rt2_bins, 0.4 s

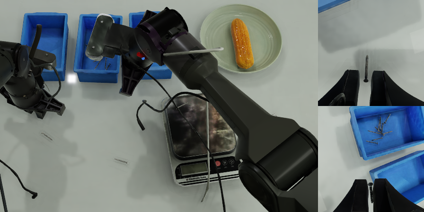R 424 14 141, 32 24 -92, 92 -30 25, 4. L 379 219 13, 0 -1 -100, -39 -92 1, 11. Camera -1 -2 856, 42 -5 -91, -3 -100 4

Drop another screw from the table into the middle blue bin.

0 173 163 101 170 107 101 255 128 128 129 127 127 127 255
